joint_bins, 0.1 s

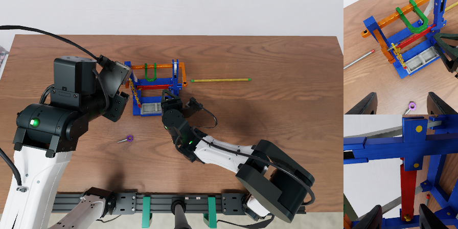R joints 50 104 45 38 32 106, 368 47 140, 92 27 -30, -31 -1 -95, 36. L joints -12 69 82 -64 5 16, 295 174 307, 59 -21 -78, -45 -88 -10, 47. Camera 60 34 796, 34 -1 -94, 0 -100 1

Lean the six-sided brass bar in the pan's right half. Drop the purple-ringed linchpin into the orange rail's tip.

121 117 125 113 120 130 100 133 124 117 131 131 138 132
